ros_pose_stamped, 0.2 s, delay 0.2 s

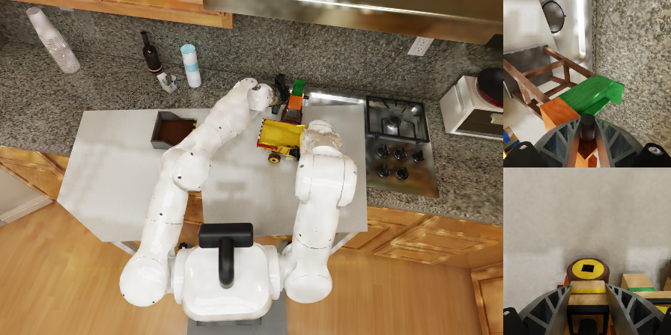R 461 -298 90, 27 -8 -96, 24 97 -1, 31. L 670 -225 245, 60 -53 -59, 62 -16 77, 12. Camera -117 -39 1085, 48 -3 -88, -3 -100 2
right_pose: {position: {x: 0.4612, y: -0.2984, z: 0.0900}, orientation: {x: 0.118, y: 0.983, z: -0.023, w: 0.140}}
right_gripper: {position: 0.0314}
left_pose: {position: {x: 0.6703, y: -0.2254, z: 0.2451}, orientation: {x: 0.750, y: 0.483, z: 0.123, w: 0.434}}
left_gripper: {position: 0.0121}

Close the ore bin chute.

right_pose: {position: {x: 0.4610, y: -0.2982, z: 0.0901}, orientation: {x: 0.118, y: 0.983, z: -0.023, w: 0.140}}
right_gripper: {position: 0.0000}
left_pose: {position: {x: 0.6713, y: -0.2241, z: 0.2463}, orientation: {x: 0.750, y: 0.483, z: 0.123, w: 0.434}}
left_gripper: {position: 0.0277}
